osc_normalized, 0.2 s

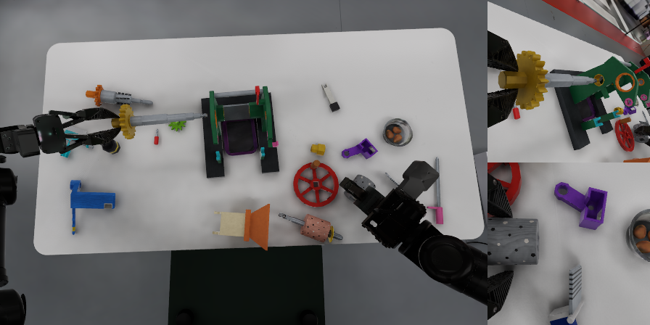R 339 -296 12, 29 -3 -96, -64 -75 -17, 66. L 514 298 123, 29 -80 -52, -91 -5 -42, 22. Camera 284 -8 867, 17 1 -99, -3 -100 -1

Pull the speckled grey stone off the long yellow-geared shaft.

[0.001, 0.005, -0.002, 0.136, 0.152, 0.031, -0.40, 0.000, 0.000, 0.000, 0.000, 0.000, 0.000, 0.83]
